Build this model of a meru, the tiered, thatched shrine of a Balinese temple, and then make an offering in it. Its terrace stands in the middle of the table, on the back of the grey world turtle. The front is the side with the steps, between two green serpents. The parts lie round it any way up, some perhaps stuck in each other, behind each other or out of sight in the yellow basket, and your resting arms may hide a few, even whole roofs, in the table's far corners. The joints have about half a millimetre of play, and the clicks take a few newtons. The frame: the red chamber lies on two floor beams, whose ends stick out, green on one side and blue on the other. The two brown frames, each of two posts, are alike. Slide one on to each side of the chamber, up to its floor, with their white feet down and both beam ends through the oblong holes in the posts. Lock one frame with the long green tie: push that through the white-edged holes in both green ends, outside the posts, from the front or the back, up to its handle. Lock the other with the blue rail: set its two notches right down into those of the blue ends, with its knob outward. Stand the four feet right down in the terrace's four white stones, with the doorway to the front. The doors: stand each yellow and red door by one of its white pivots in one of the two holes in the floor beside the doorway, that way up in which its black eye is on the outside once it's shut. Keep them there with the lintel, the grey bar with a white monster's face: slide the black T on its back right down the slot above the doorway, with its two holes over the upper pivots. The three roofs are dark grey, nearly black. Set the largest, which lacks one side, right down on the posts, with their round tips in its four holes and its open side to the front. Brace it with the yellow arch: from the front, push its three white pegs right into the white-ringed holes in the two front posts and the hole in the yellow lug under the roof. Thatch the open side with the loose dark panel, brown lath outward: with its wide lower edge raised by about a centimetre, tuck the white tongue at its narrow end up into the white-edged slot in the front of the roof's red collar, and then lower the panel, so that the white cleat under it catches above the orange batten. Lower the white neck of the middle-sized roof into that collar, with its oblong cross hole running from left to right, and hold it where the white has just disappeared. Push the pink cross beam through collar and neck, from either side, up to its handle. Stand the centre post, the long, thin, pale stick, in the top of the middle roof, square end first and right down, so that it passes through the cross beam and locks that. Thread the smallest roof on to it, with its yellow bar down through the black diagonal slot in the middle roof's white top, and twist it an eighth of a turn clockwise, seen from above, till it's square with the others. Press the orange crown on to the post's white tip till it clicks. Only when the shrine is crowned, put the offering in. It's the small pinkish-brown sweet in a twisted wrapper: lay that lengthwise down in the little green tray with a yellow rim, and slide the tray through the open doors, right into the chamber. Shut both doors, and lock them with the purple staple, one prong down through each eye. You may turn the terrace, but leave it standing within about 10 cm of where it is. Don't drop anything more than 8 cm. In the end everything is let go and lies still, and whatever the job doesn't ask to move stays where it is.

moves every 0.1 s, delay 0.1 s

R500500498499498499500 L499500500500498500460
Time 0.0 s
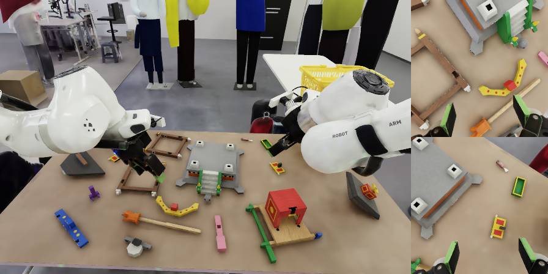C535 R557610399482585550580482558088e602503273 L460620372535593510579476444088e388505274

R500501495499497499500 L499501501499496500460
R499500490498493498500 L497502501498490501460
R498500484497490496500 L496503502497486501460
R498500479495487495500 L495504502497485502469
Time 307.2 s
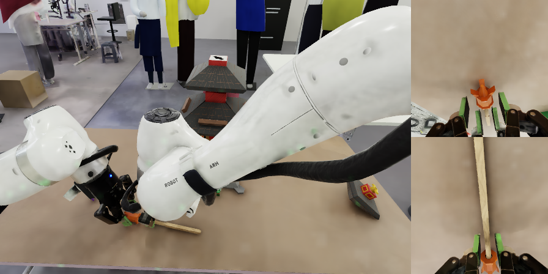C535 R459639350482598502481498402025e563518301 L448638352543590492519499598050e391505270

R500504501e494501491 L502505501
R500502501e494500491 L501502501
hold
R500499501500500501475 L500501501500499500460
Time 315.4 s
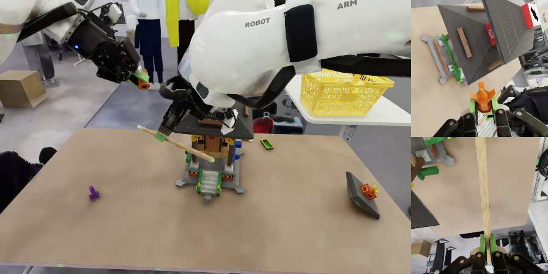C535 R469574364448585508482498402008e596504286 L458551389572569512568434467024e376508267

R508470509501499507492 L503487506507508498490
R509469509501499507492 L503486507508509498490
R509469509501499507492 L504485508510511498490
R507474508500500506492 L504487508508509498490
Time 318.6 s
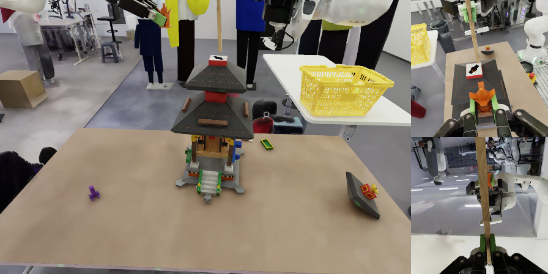C535 R501501407401491512488500401008e622508296 L471520409586549490488500401024e394506298

R504501506500500504492 L502498502
R504502506500500504492 L502499501
R504503506501500504492 L502500501
R504504505501499504492 L502500501
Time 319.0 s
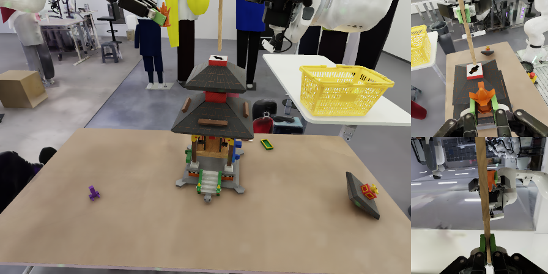C535 R503501409402486512488500401008e622508297 L471519409586549490488502401024e395506299

R503503503
R501502501
hold
hold
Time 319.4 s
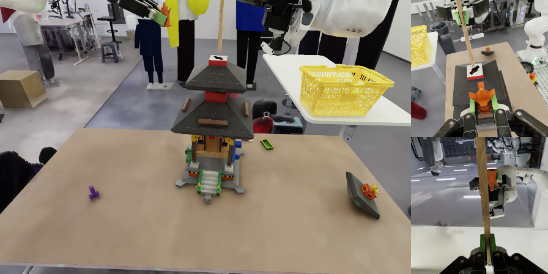C535 R504502410402484511489501401008e622508298 L471519409587549490488501401024e395506299

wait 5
R500501500
R500502500
R500505500
R500506500
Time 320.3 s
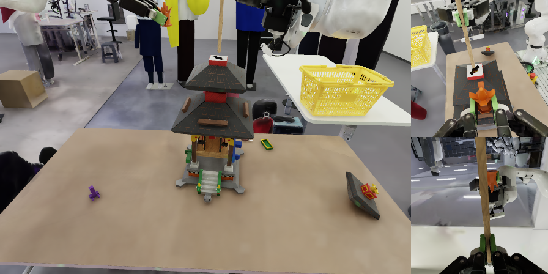C535 R504503410402484511489500401008e622509298 L471519409587549490488501401024e395506299

R499507500
R499507500499499501492
R500507500
R500506501
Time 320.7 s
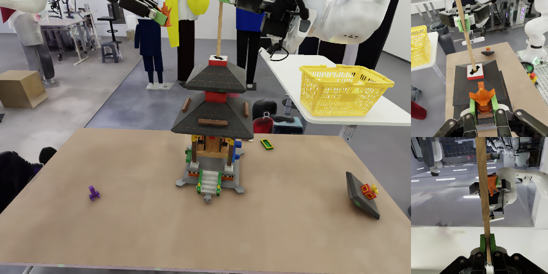C535 R503506410402483510490499401008e623509299 L471519409587549490488501401024e395506299

R500504500
R499504500
R500504500
R501504500
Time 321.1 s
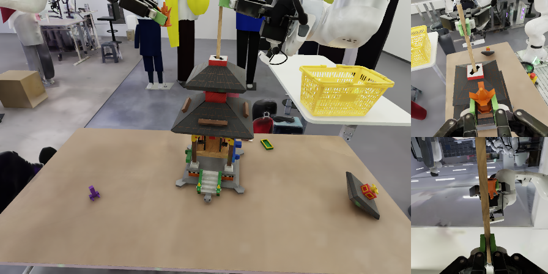C535 R503508410402483511489499401008e623509299 L471519409587549490488501401024e395506299

R500504500
R500504500
R500503500
R500504500
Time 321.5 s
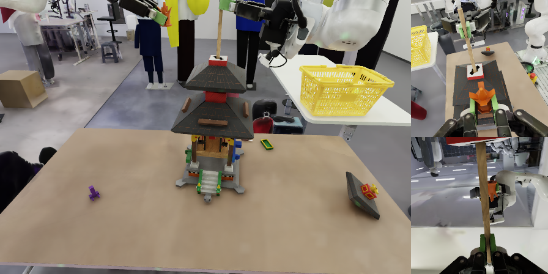C535 R503509410402483510489499401008e623509299 L471519409587549490488501401024e395506299

R500504500
R500504500
R500503500
R500502500
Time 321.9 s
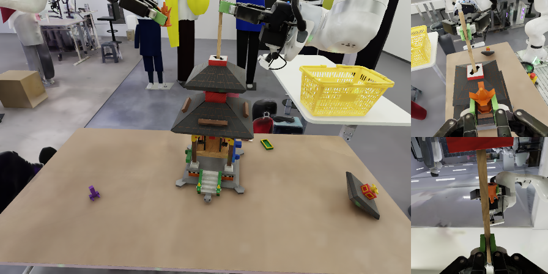C535 R503511410402483511489499401008e623509300 L471519409587549490488501401024e395506299

hold
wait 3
R500503500
R500506500
R500513500
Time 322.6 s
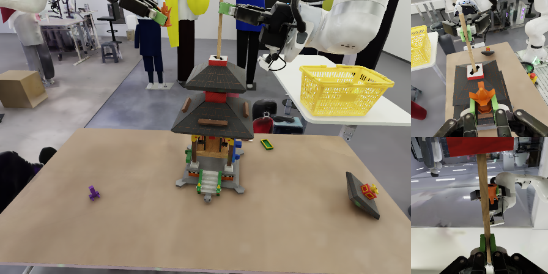C535 R503512410402483511489499401008e623509300 L471519409587549490488501401024e395506299

R500516500
R500518500
R500517500
R500517500
